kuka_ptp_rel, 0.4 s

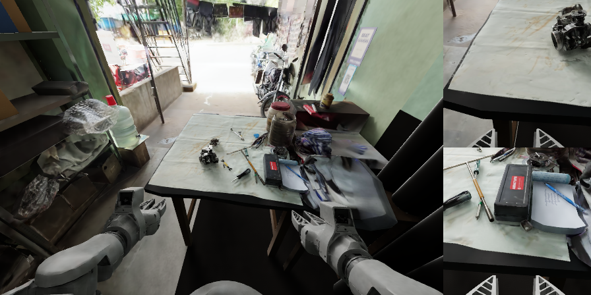R joints -110 2 -4 -172 -2 -59 -4, 349 -237 153, 79 -6 -61, -6 -100 1, 30. L joints 95 0 -3 -169 -1 70 -2, 399 243 156, 81 1 -59, 1 -100 0, 30. Base. Camera 54 26 649, 80 -1 -59, -1 -100 0

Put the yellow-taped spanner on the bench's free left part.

R: GRIP(29.3)
SET_base({forward 18.5, left 6.1, turn_left 1.01})
